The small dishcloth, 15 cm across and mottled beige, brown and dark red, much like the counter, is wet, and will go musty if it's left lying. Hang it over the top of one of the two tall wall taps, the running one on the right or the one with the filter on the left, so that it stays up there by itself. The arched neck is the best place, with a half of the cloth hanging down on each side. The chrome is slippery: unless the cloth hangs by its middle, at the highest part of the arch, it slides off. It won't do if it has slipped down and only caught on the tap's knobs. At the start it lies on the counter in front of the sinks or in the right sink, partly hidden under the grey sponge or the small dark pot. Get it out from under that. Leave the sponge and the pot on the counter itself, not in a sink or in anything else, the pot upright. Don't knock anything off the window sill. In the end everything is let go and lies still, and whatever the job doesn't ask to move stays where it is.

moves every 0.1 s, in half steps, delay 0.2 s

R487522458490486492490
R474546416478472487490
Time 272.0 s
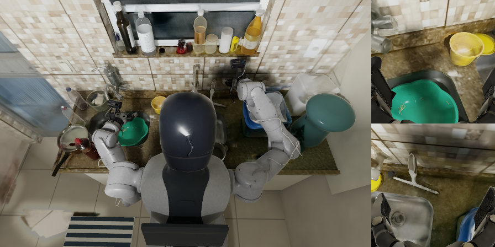C560 R559705435491558581599501510121e608712337 L413733413530527592595496470121e423758295

R474554399475468484484
R478554398475468484489e541468452
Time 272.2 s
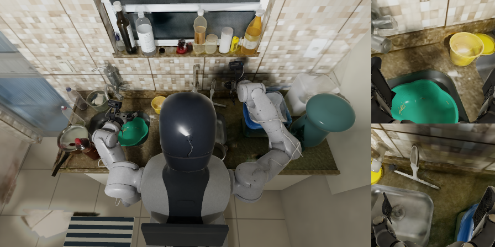C560 R555709426486565575598498521112e610712335 L413733413530527592595496470121e423758295

R476554399475468484484e540460455
R482552399476470479489
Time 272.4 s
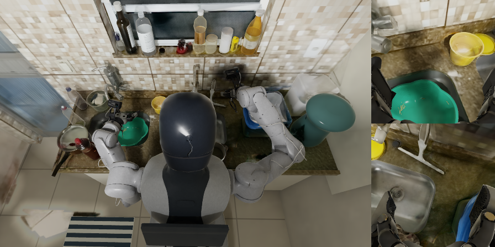C560 R552715415480573566594496533103e613710330 L413733413530527592595496470121e423758295

R478552398477468481484
R474554399477468481489
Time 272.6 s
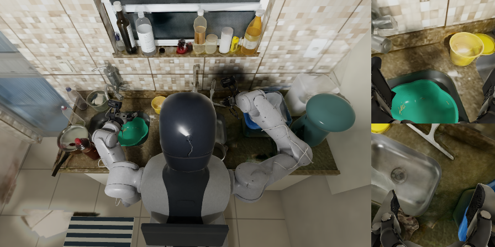C560 R550720405478580556590493544093e616707327 L413733413530527592595496470121e423758295

R478554398477468481483
R478552398475466482489
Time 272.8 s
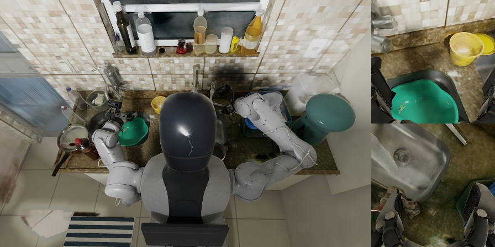C560 R547726394477585546583493555083e618704324 L413733413530527592595496470121e423758295

R476552399475468482483
R477552401477468481489
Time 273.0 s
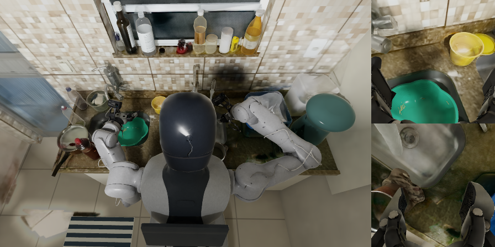C560 R544732383477591535575494566073e620700322 L413733413530527592595496470121e423758295

R474552399477466483484
R474552399477466483489
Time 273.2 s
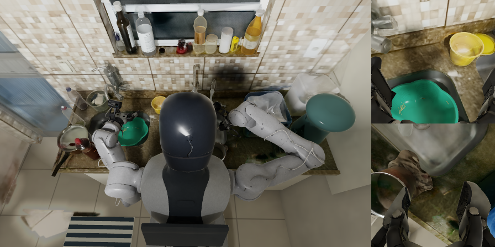C560 R542737373479595524566496575063e620696322 L413733413530527592595496470121e423758295

R484530438485480489493
R496508483497494495500
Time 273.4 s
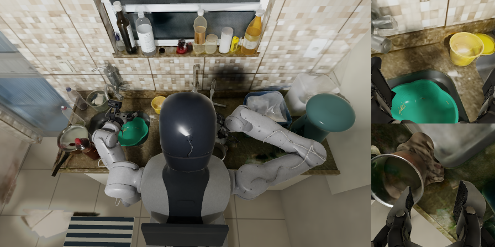C560 R540741365481597516559498580057e620694323 L413733413530527592595496470121e423758295

hold
hold
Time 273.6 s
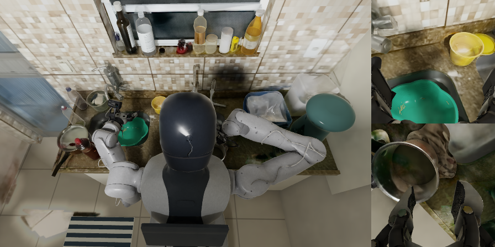C560 R539743360484598511555499584053e619692324 L413733413530527592595496470121e423758295

hold
hold
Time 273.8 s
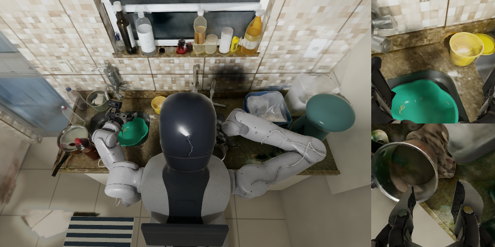C560 R539743361484598511555499584053e619692325 L413733413530527592595496470121e423758295

R505530495495500495500
R510558491491500490500
R506550490492500492500
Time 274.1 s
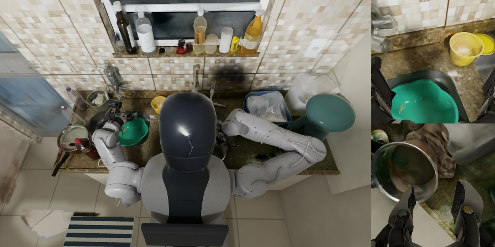C560 R539744361485598511555499584053e619692325 L413733413530527592595496470121e423758295

R504546491494500493500e495488512
R505552495494500493500e493484514
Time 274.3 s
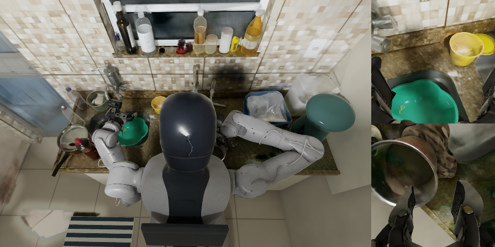C560 R540751359489599508554499584053e618693326 L413733413530527592595496470121e423758295

R507554496496500493500
R502548500
